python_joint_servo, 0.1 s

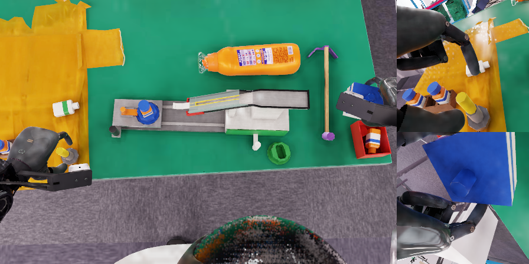R joints -15 -30 -6 -91 51 47 2, 437 -426 137, 18 14 -97, 97 -17 15, 78, tips 24 95 145, 37 154 158, 23 95 76, -2 102 77, -25 106 74. L joints 12 50 -5 -116 -34 -29 5, 308 335 133, 6 -16 -99, -98 16 -9, 46, tips 48 -118 122, 49 -138 149, 20 -97 66, 0 -104 68, -17 -108 66. Camera 145 9 985, 24 0 -97, -1 -100 0
right.servo_j([-0.253, -0.521, -0.102, -1.585, 0.898, 0.812, 0.031])
right.gripper.move(0.078)
right.move_thumb(0.024, 0.095, 0.145)
right.move_index(0.037, 0.154, 0.158)
right.move_middle(0.023, 0.095, 0.076)
right.move_ring(-0.002, 0.102, 0.077)
right.move_little(-0.025, 0.106, 0.074)
left.servo_j([0.210, 0.865, -0.082, -2.031, -0.601, -0.502, 0.092])
left.gripper.move(0.046)
left.move_thumb(0.048, -0.118, 0.122)
left.move_index(0.049, -0.138, 0.149)
left.move_middle(0.020, -0.097, 0.066)
left.move_ring(0.000, -0.104, 0.068)
left.move_little(-0.017, -0.108, 0.066)

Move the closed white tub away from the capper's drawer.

right.servo_j([-0.402, -0.490, 0.008, -1.214, 0.989, 0.584, -0.053])
right.gripper.move(0.071)
left.gripper.move(0.050)
left.move_thumb(0.048, -0.119, 0.121)
